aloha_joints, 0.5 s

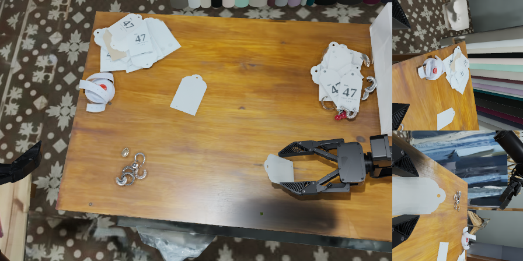R joints -23 -55 58 -85 -38 -26 54, 327 -94 62, -2 96 -28, 100 2 0, 59. L joints 3 7 46 -129 -30 46 -92, 378 426 167, 75 -36 -56, -41 -91 3, 103. Camera 151 26 879, 31 8 -95, 3 -100 -7
[0.056, 0.116, 0.811, -2.248, -0.517, 0.799, -1.604, 1.00, -0.396, -0.963, 1.018, -1.482, -0.658, -0.458, 0.951, 0.57]

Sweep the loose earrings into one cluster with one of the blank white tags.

[0.056, 0.116, 0.811, -2.248, -0.517, 0.799, -1.604, 1.00, -0.406, -0.874, 1.056, -1.624, -0.577, -0.284, 0.749, 0.44]
